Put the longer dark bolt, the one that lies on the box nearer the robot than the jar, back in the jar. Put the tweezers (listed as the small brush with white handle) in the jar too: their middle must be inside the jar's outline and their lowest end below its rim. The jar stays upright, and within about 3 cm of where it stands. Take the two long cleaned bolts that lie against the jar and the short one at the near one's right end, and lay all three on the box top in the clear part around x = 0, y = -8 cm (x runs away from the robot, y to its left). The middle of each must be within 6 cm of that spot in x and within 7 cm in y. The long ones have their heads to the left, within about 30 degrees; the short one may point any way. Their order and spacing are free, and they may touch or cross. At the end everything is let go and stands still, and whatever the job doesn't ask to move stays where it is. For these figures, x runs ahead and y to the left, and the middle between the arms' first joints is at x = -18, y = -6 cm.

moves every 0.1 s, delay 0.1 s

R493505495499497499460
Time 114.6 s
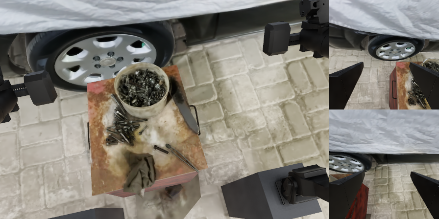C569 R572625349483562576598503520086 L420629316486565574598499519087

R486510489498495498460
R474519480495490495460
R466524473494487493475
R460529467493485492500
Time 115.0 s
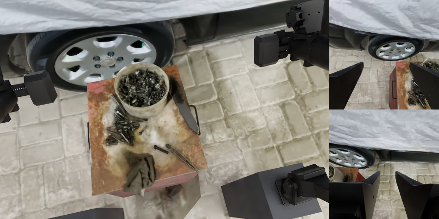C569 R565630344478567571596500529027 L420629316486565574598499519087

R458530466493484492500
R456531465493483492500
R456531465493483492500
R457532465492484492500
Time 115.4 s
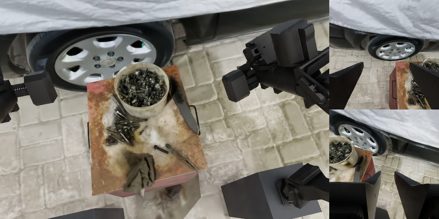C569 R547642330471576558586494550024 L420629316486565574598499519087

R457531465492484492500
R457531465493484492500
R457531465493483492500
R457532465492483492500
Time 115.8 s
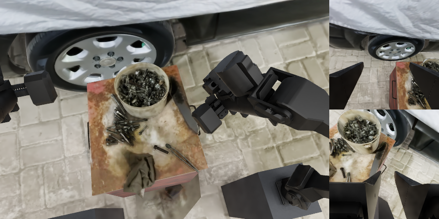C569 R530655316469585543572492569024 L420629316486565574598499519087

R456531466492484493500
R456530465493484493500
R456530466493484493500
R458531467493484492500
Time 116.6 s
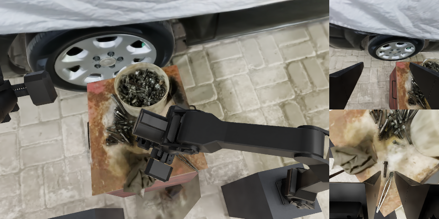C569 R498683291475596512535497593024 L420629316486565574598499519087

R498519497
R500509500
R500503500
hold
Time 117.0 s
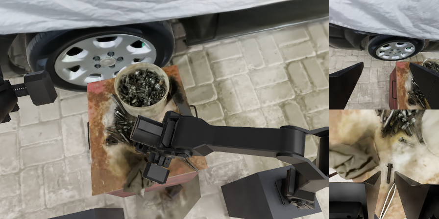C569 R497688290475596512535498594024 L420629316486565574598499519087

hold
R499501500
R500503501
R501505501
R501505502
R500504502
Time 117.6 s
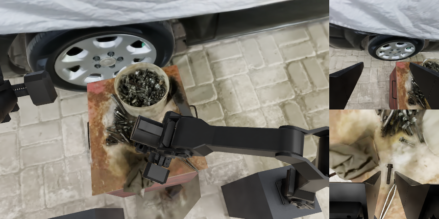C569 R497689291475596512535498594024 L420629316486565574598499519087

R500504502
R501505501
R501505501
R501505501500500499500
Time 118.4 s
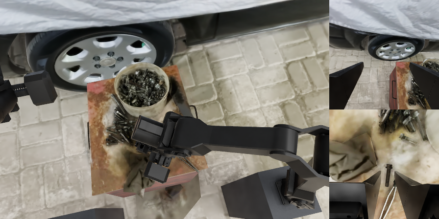C569 R498692291476596512535497594024 L420629316486565574598499519087

R500505501
R501505501
R501505500
R500503500
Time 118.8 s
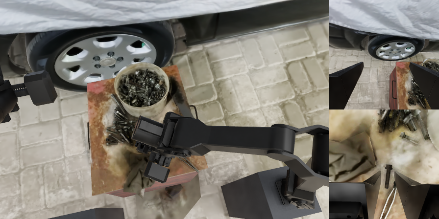C569 R498694292476596512535497594024 L420629316486565574598499519087

R500503500
R500504500
R500505500
R501504500
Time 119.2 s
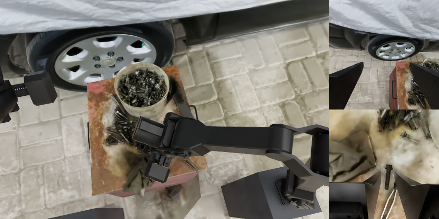C569 R498694292475596512535497594024 L420629316486565574598499519087

R500500500
hold
R500499500
hold
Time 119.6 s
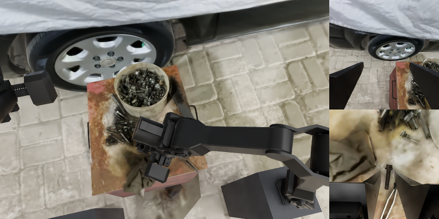C569 R498694292476596512535497594024 L420629316486565574598499519087

hold
R500500501500500500475
R500500500500500500475
R500500500500500501489
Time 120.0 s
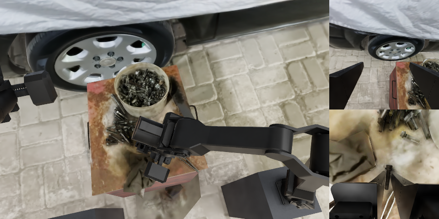C569 R498694292476596512535497594005 L420629316486565574598499519087

R500500500500500501494
R501500500500500500494
R500501500500500500494
R500500500
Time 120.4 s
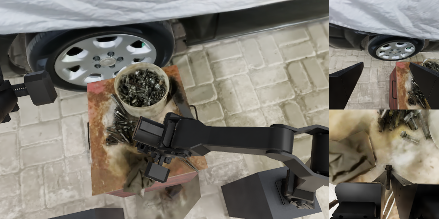C569 R498694292475596512535497594005 L420629316486565574598499519087

hold
hold
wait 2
R501491500
R500482499
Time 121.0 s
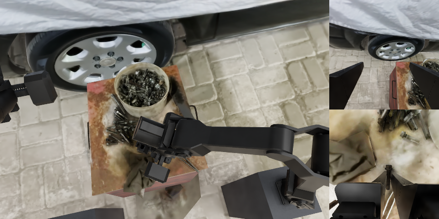C569 R498694292475596512535497594005 L420629316486565574598499519087

R498463503
R497450507
R493448525500499502494
R490455540500499503494
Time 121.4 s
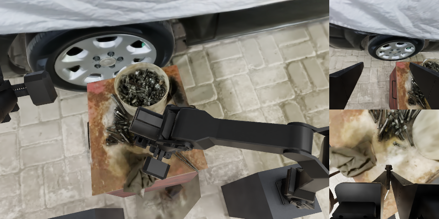C569 R497679294475596512535498594005 L420629316486565574598499519087

R486466553500499503494
R484477557500498503494
R484485559499498503494
R485487558499498504494
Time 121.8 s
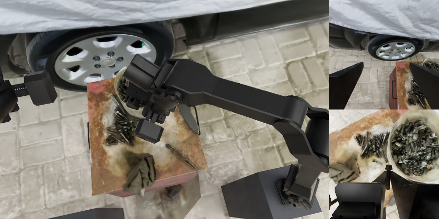C569 R491667318471595510532500595005 L420629316486565574598499519087

R490506539500499503494
R494525521
R496527507
R499518503
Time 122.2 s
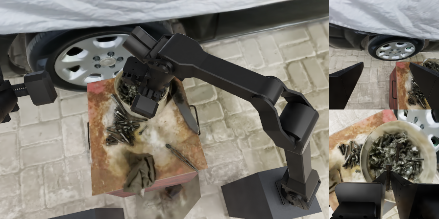C569 R489672329469595509532501595005 L420629316486565574598499519087

R500507501
hold
hold
hold
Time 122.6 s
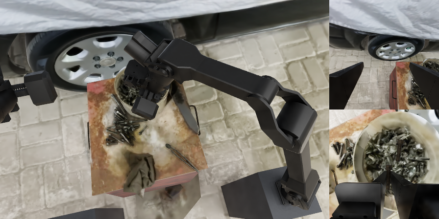C569 R489676329469595509532501595005 L420629316486565574598499519087

R499498500500500500519
R499498500500500500519
R500488499500500500517
R500479500
R509475485501504501500
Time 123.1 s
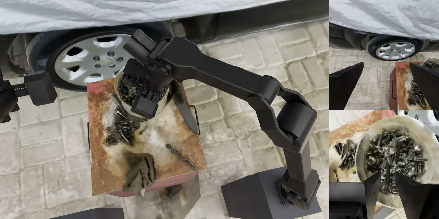C569 R489673329469595509532501595025 L420629316486565574598499519087

R519477469501508502500
R527494454501512502500
R532507449501514503500
R534518447501514503500
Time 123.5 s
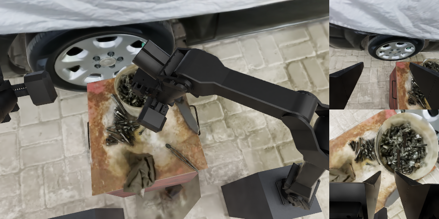C569 R498667313468593516545501589025 L420629316486565574598499519087

R533520447501514503500
R531525449502514503500
R530528452502514503500
R522532465501510502500
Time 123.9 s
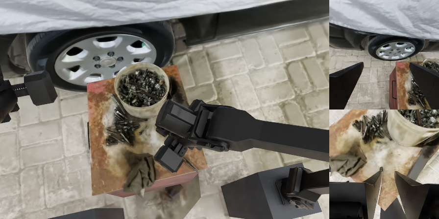C569 R511677292467591524561501580025 L420629316486565574598499519087

R514533477500507501500
R507527490
R502519496
R500510500
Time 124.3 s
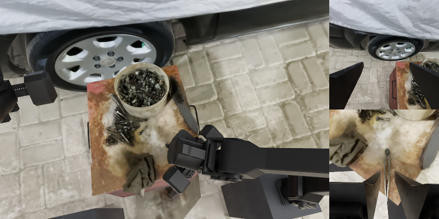C569 R514686286468591526566502575025 L420629316486565574598499519087

R500503500
hold
hold
R499505500
R499510499501500499500
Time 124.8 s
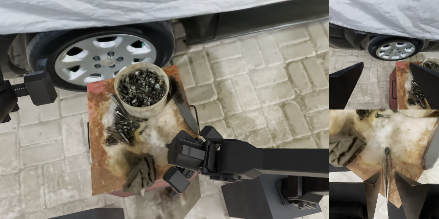C569 R514688286468591526566502575025 L420629316486565574598499519087

R501513500
R501512500
R500510500
R500508500
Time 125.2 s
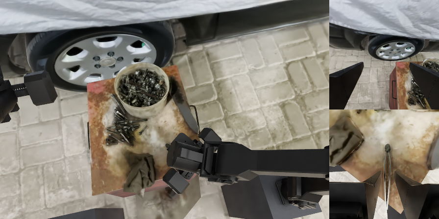C569 R514693286468591527566501576025 L420629316486565574598499519087

R500504500
hold
hold
hold
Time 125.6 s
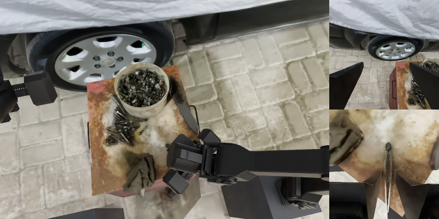C569 R514694285468591527565501576025 L420629316486565574598499519087

R500500500500500500475
R500500500500500500475
R500501500500500499489
R500501500500500499492
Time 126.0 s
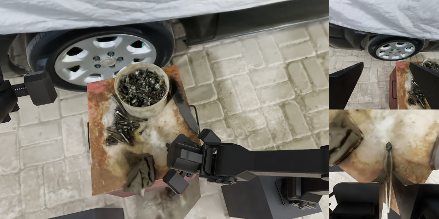C569 R514694286468591527566501576007 L420629316486565574598499519087

R499500500500500500492
R501500500500500500492
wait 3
R500493499
R501485500
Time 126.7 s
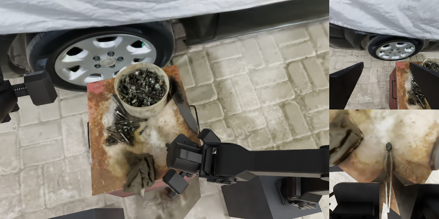C569 R514694286469591527566500576007 L420629316486565574598499519087

R498468502500499500492
R496456505500497501492
R487453518500492501492
R481456530500488501492
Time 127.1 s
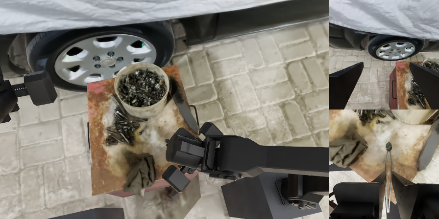C569 R513681287468591526564500577007 L420629316486565574598499519087

R474466541500485501492
R471475545501482500492
R469482548500481500492
R469483548500481500492
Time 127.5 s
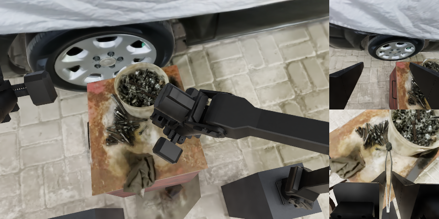C569 R503669304464591519545500589007 L420629316486565574598499519087

R469487549500481501492
R469490549500480501492
R470494547500481500492
R471497545501482500492
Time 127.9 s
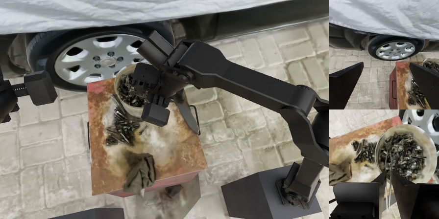C569 R491665324460591508520501598007 L420629316486565574598499519087

R480511530500488500492
R489522517500494501492
R496522507
R498516503
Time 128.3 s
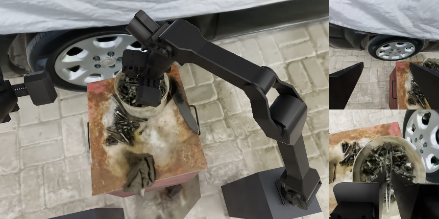C569 R484672335460591501506502600007 L420629316486565574598499519087

R500507500
hold
hold
R499497501
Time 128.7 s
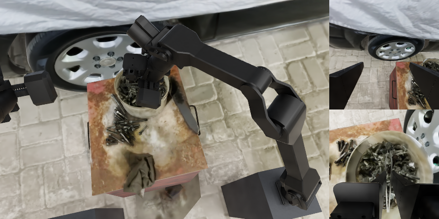C569 R484674335460591501506501600007 L420629316486565574598499519087

R499498501
R499498501
hold
hold
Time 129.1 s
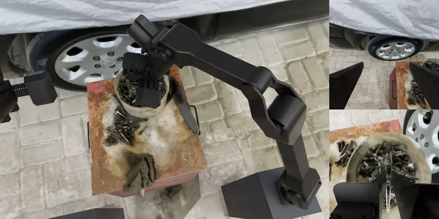C569 R484674335459591501506501600007 L420629316486565574598499519087

R500499499500499500514 L507506499498503500460
R500499500500500500513 L515512497497506501460
R500489500500500500512 L528523495494511502460
R502481500 L538531493492515503473
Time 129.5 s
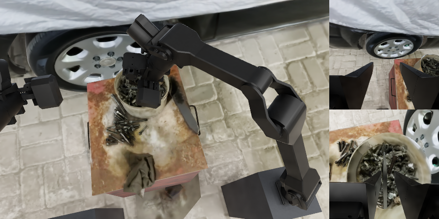C569 R484673335459591501505501600022 L425632315490568573599500514039

R518473496501507500500 L545537492490517503494
R535471493501514501500 L547539491489518503500
R550478490501521501500 L548539491489519503500
R558485489501523501500 L548540491489519504500
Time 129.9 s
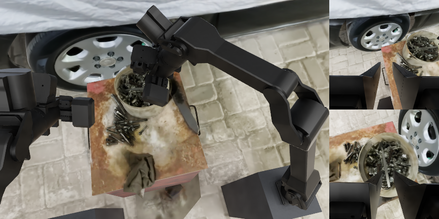C569 R493662333459591507518500598020 L442646311504577564599504489021

R561488489501524502500 L548540491489519504500
R562487489501525502500 L548540491489519503500
R562487489501525502500 L548539491489519503500
R562488488501525501500 L548539491489519503500
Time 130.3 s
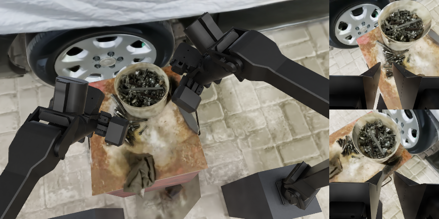C569 R518656328461590522550500587020 L461662307515586548593505462021

R562487488502525501500 L545540491490518503500
R562488488502524501500 L543540491490517503500
R561487489501524502500 L530538493493512502500
R560488489501524501500 L519535497496508501500
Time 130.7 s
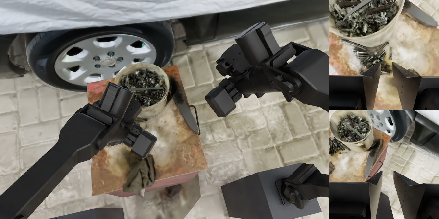C569 R542651323470588537576499564020 L478678303521593531581501441021

R551490490501520501500 L507527499498503501500
R542492491501517501500 L503519499
R529495494500511501500 L500508500
R520497496500507500500 L500503500
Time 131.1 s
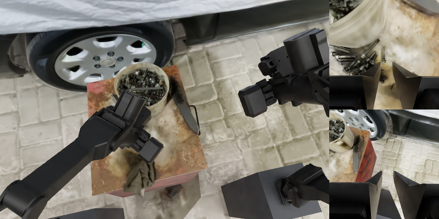C569 R562646320479587545591500542020 L482688303522594527578500437021

R509499498500503500500
R502500499
hold
hold
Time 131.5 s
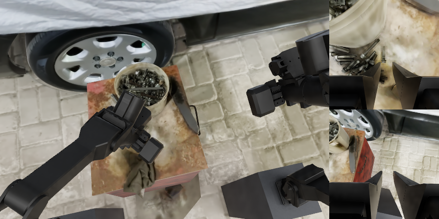C569 R565646319481587546593500538020 L482688303522594527578500437021

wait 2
L500502501501500500500
L500503502
L500503503502499499500
L501503503
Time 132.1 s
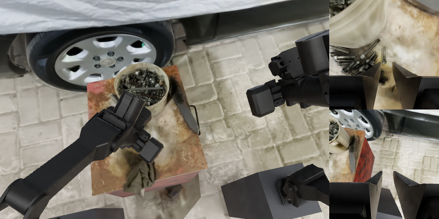C569 R565646319481587546593500538020 L482689303522593529578501437021

L501503504502500499500
L500503503
L500504502
L500504501501499500500
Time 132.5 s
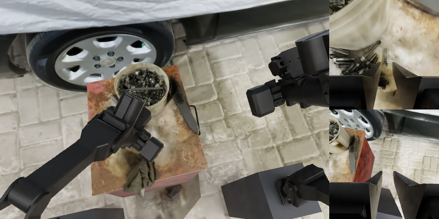C569 R565646319481587546593500538020 L482690304523593530578501438021

L500504501
L500504501
L501504501
L500504501
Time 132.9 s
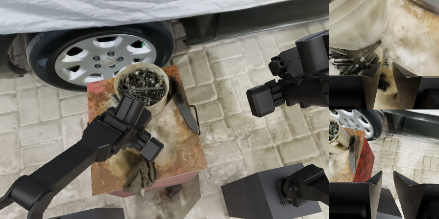C569 R565646319481587546593500538020 L482692305522592531578502438021

L500504501
L500504501
L500504500
L500503500
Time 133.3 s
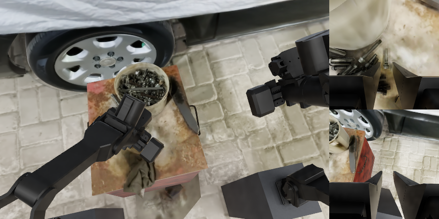C569 R565646319481587546593500538020 L482693305522592531578502438021

L500502499
L500502499
hold
L500500500
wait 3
L500500501500500500479
L500500501500500500479
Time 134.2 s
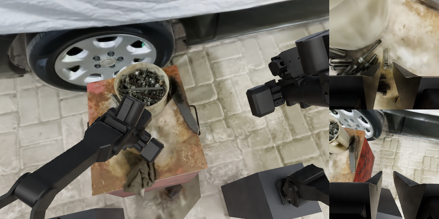C569 R565646319481587546593500538020 L482693305523592531578502438015

L500500501500500500491
L500500500500500500493
L499500500500500500493
L499500500500500500493
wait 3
L500494499
L500488496
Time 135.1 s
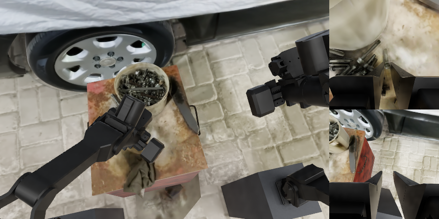C569 R565646319481587546593500538020 L482693304523592531578502438008

L508478490501506500493
L517472483501511500493
L535481474501524500493
L548492467500534500493
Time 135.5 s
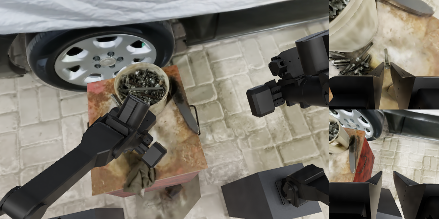C569 R565646319481587546593500538020 L488685299527592528568503427008

L554498465500539501493
L552498467500537501493
L537510477500526500493
L522522486500515500493
